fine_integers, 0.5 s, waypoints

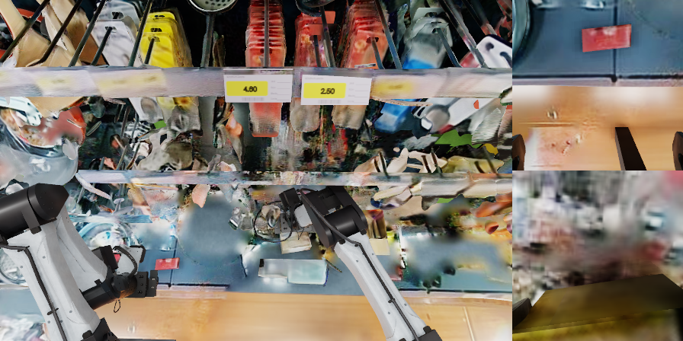R 417 -110 44, 25 3 -97, 10 -100 0, 98. L 185 353 206, 26 1 -96, 2 -100 -1, 94. Camera 48 -5 1131, 48 3 -88, 2 -100 -2
41730,-11044,4401,-30979,-1504,-4028,9820,18517,35326,20585,-31040,-241,-4187,9388

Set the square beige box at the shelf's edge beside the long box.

42280,-10824,5038,-30918,-1467,-4217,5506,18092,34952,20587,-31166,-133,-4055,9446
